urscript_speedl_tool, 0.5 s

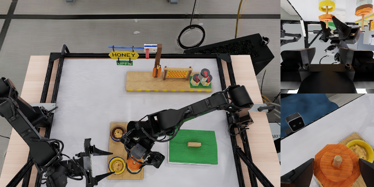R -14 881 116, -41 71 -57, -81 0 58, 56. L -98 792 99, 95 27 16, -16 -1 99, 59. Camera 1000, 1 90 43, 100 -1 0

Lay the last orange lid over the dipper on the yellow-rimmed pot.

speedl(in_tool([-0.014, 0.000, 0.015, 0.00, 0.00, 0.00]), a=5) # right
rq_move(110) # right
speedl(in_tool([0.000, 0.000, 0.000, 0.00, 0.00, 0.00]), a=5) # left
rq_move(63) # left
